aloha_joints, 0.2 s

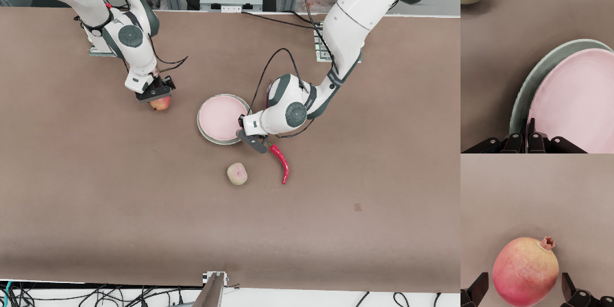R joints 36 5 4 -156 -3 160 23, 303 -265 45, 0 0 -100, 33 -94 0, 89. L joints -17 36 -22 -113 -25 144 15, 433 83 32, -23 -39 -89, -44 -78 45, 5. Camera 873 32 1037, -32 0 -95, -2 100 0
[-0.294, 0.624, -0.382, -1.975, -0.444, 2.520, 0.257, 0.06, 0.629, 0.079, 0.071, -2.715, -0.052, 2.798, 0.400, 1.00]

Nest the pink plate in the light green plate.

[-0.293, 0.629, -0.382, -1.972, -0.435, 2.523, 0.271, 0.23, 0.625, 0.150, 0.061, -2.677, -0.062, 2.822, 0.400, 1.00]
